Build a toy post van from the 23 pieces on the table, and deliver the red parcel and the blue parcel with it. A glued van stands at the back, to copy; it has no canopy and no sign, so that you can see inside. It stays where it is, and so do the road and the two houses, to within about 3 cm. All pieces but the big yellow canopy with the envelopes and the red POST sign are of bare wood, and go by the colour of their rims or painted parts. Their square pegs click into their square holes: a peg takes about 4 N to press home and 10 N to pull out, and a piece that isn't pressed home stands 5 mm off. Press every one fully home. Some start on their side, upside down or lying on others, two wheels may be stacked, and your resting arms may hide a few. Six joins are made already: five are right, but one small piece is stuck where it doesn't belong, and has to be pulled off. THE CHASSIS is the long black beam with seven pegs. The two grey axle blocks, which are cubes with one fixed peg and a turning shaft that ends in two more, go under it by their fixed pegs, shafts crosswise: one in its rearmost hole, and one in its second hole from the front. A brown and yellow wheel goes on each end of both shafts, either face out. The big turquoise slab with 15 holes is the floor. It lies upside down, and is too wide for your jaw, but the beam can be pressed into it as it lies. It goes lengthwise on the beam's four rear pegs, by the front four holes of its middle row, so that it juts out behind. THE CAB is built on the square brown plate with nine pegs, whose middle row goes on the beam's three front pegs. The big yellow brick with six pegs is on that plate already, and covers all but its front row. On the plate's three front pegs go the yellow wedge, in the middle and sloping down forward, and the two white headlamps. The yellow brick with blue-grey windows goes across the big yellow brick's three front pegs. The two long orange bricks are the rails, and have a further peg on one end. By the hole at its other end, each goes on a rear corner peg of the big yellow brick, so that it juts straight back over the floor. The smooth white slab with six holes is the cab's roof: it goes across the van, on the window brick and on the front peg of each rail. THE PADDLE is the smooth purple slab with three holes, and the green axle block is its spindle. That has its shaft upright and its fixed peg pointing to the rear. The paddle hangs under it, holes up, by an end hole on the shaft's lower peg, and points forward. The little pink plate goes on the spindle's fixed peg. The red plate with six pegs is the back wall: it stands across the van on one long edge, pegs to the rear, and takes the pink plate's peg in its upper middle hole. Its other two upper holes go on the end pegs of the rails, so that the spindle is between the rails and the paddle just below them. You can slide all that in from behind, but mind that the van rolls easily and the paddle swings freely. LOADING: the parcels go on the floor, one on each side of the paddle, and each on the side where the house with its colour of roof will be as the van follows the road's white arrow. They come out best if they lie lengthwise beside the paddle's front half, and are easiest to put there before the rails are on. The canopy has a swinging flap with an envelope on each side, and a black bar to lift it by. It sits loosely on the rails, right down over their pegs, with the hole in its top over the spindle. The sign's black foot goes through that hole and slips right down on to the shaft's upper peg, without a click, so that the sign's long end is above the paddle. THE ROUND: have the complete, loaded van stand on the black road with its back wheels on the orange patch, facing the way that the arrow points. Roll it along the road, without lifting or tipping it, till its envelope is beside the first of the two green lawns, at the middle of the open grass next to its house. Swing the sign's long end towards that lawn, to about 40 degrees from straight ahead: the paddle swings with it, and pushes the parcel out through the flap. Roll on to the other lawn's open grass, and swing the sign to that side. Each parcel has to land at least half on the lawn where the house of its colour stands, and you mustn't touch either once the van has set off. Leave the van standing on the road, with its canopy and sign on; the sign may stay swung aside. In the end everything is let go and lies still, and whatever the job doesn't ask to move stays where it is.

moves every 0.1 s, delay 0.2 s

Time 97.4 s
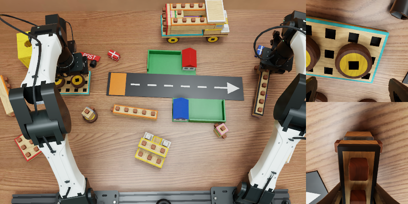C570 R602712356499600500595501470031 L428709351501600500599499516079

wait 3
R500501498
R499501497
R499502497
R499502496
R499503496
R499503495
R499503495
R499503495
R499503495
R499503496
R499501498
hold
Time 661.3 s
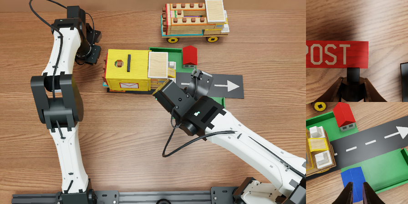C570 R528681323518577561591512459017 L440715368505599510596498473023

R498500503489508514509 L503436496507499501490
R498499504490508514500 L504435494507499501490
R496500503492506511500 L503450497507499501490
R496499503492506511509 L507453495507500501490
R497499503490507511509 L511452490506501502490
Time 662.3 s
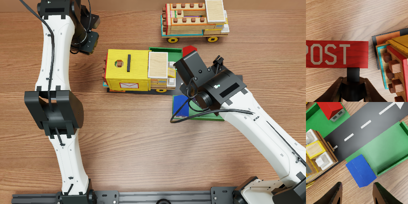C570 R532678324505592539573524436034 L445682363504598520595503468023

R498497503487509516500 L513470481513510512490
R497498504490507513500 L509480482509508511490
R496498504489508515500 L512474480511509511490
R497497503487509516500 L514471480514509512490
R499496505486512519500 L520471475516511514490
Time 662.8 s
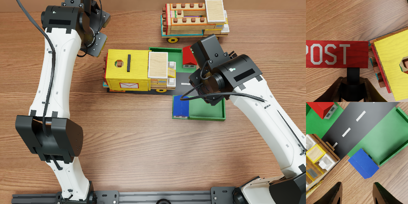C570 R534676325494596528561526425034 L452669358499593537589518458023

R498495505486512520500 L523469474518513514490
R496495504485512521500 L523473473518512515490
R495495505485512521500 L521478474517512515490
R494496505485512521500 L522484474516511516490
R493496504485512522500 L521487475516511516490
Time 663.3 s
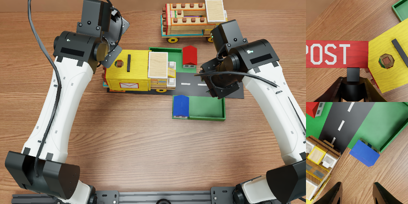C570 R538674326479597514542522412034 L465658350497580560576541449023

R492496504485512522500 L522490475517510516490
R492496504485512522500 L521492475518510516490
R491497504485513522500 L521495476517509516490
R490498504485513522500 L520498477517509516490
R489499504485513522500 L521501478517509516490
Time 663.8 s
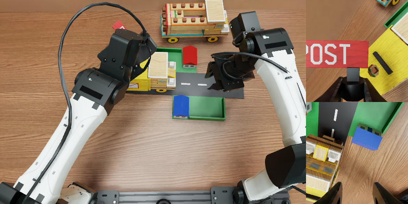C570 R539674327459591504521514403034 L480653342501562579557564449023

R489500503485513522500 L520504478517509516490
R490500501488509517500 L519507479517509516490
R491502499490506512500 L519509480517509516490
R492504498492503508500 L518512480517509517490
R494506498493502505500 L518515481517509518490
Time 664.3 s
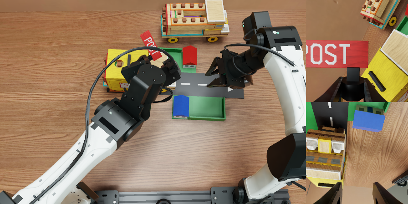C570 R537672329443582502506506400034 L495653335510539591539583460023

R496507499494501504500 L517518482516509518490
R496507499494501504500 L517521484516509518490
R497506499495501503500 L518525486516509519490
R498503499497500502500 L519532488515509520490
L519540489514510522490
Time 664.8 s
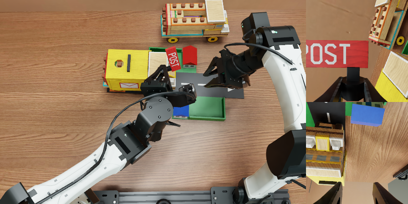C570 R536673329440580499504502400034 L507655329523513596524595481023

L519541490514510522490
L521545492509508519490
L523549493504506515490
L521548494501504511490
L512535494499503507490
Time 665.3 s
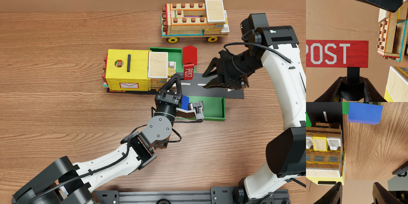C570 R536674328439579497504500400034 L517667328532499595506600499023

L506530497498501505490
L502524499
L503526500
L502524500
L501517499
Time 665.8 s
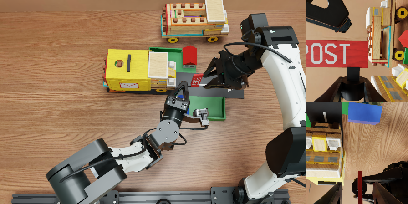C570 R536674328439579497504500400034 L521678329534501594500600499023

L501513499
L501511499
L501510499
L502509500
L502507500
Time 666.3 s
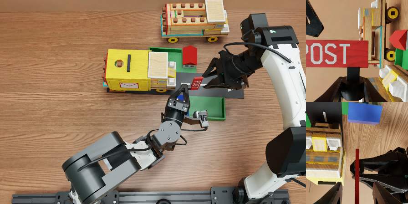C570 R536674328439579497504500400034 L522684329534502594499600498023

L502504500
hold
L500498499
L500498499
L500498499
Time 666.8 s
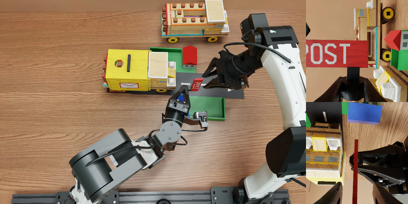C570 R536674328439579497504500400034 L523687330534503594498600498023

hold
hold
hold
hold
hold
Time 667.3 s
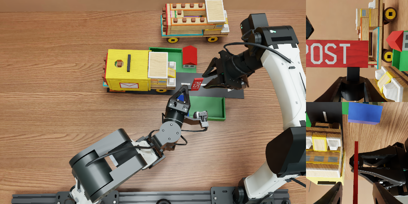C570 R536674328439579497504500400034 L523686330534502594499600498023

hold
R495506500
R491511500
R491512498499501501500
R490515494497501501500
R488514492496500501500
R487511492497500501500
